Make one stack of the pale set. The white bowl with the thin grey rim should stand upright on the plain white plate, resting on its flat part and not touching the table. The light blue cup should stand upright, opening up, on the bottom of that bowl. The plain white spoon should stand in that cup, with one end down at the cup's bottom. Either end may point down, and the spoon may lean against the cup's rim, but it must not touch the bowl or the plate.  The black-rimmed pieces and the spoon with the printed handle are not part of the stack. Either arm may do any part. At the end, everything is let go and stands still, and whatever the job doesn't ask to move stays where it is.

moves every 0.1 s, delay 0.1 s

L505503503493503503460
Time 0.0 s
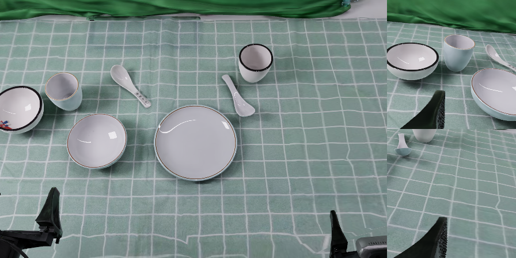C565 R572659286498537593598483509099 L430652292506523597599488497099

L509506506487506505460
L513507509482509508460
L516505510482511508474
L517506511482512509487
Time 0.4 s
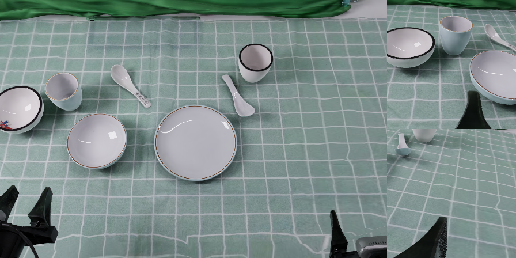C565 R572659286498537593598483509099 L432655294509538592600494493049

L518507511483512510500
L518507512484513511500
L518507512485513512500
L518508513485513513500
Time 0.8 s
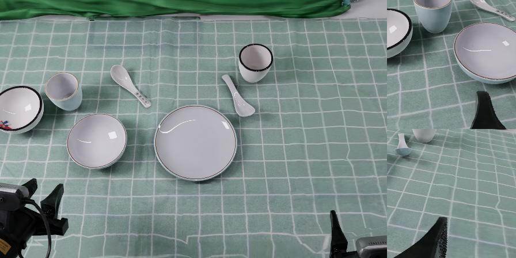C565 R572659286498537593598483509099 L437657297516557581598502479041

L519509513486513513500
L519509514487514514500
L520509514487514514500
L521510515488515515500
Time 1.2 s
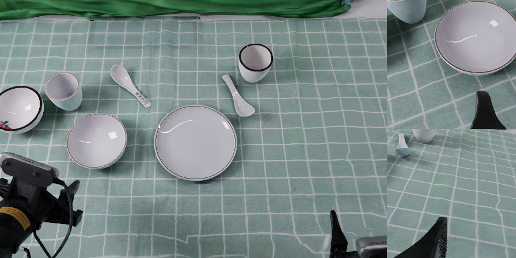C565 R572659286498537593598483509099 L443661300518572567592512463041

L521510515489515515500
L520510515491515515500
L518509514493513514500
L516508512495512512500
